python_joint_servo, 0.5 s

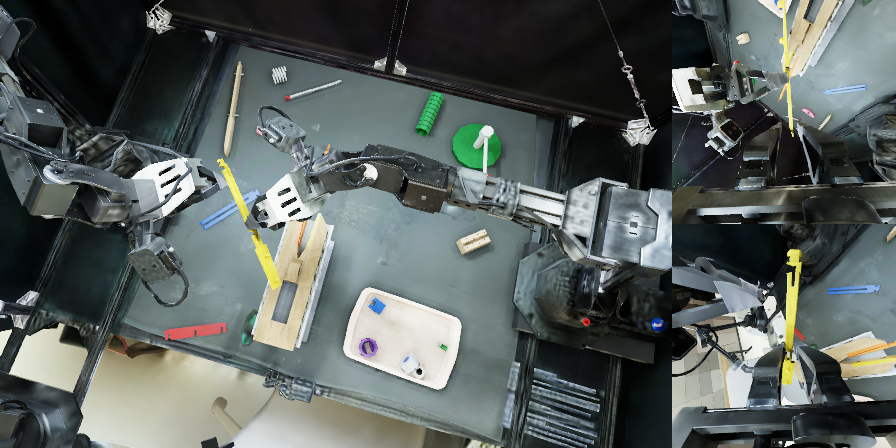R joints -3 16 -13 37 41 20, -69 129 289, -37 73 -58, 59 -30 -75, 10. L joints -37 -22 12 35 92 28, -45 187 337, 40 -42 -82, -35 75 -56, 22. Camera -204 -40 936, 24 7 -97, 26 -97 0
right.servo_j([-0.046, 0.273, -0.221, 0.644, 0.713, 0.349])
right.gripper.move(0.010)
left.servo_j([-0.642, -0.379, 0.203, 0.607, 1.612, 0.494])
left.gripper.move(0.022)

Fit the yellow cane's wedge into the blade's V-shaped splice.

right.gripper.move(0.000)
left.servo_j([-0.622, -0.376, 0.217, 0.611, 1.568, 0.490])
left.gripper.move(0.021)
